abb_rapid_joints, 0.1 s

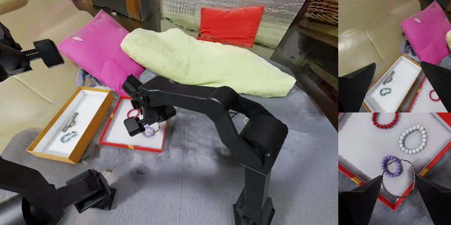R joints 54 114 89 -50 5 16, 266 114 80, 21 15 -97, 61 -79 1, 58. L joints 38 67 78 -48 1 0, 266 440 329, 63 49 -60, 62 -79 0, 86. Camera -45 4 570, 61 7 -79, 11 -99 0
T_ROB_R: MoveAbsJ [54.1,114.4,88.7,-50.0,4.7,16.0], vmax, fine, tool0;
T_ROB_R: g_MoveTo 58.2;
T_ROB_L: MoveAbsJ [38.5,67.0,77.9,-47.6,0.7,0.2], vmax, fine, tool0;
T_ROB_L: g_MoveTo 85.5;

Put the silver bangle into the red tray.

T_ROB_R: MoveAbsJ [58.4,126.1,105.9,-54.8,6.0,19.1], vmax, fine, tool0;
T_ROB_R: g_MoveTo 53.0;
T_ROB_L: g_MoveTo 85.7;
